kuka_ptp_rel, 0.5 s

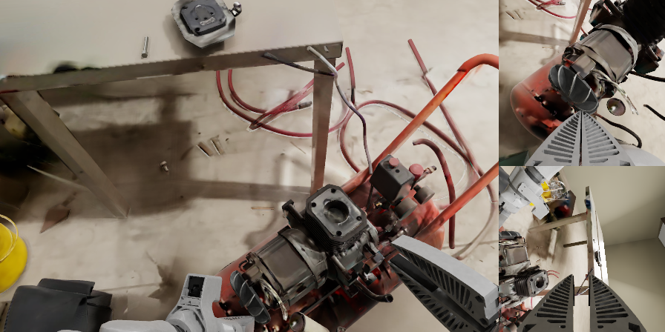R joints 41 -64 -130 -132 -3 -20 -18, 540 42 865, 63 73 -29, 33 9 94, 26. L joints 43 43 19 -87 -76 58 14, 484 251 514, 33 -30 -89, 0 -95 32, 0. Camera 363 142 1353, 47 19 -86, 21 -97 -10

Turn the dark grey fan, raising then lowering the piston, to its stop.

R: GRIP(27.6)
L: PTP_REL {A1 -1.88, A2 0.53, A3 -1.17, A4 0.16, A5 -1.40, A6 2.70, A7 0.71}
